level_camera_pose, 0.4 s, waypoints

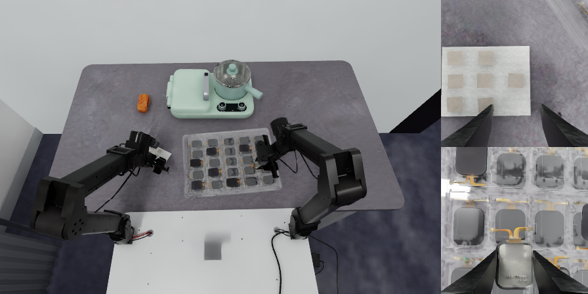R 166 867 398, -41 91 -3, -13 -2 99, 34. L -239 873 407, 19 91 37, 89 0 -45, 45. Camera 916, 1 88 48, 100 -2 0
R541717350459591497487498599034 L440718352519591537589500455045

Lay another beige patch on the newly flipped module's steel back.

R541716349458591495488500599027 L440718352519591537589500455046
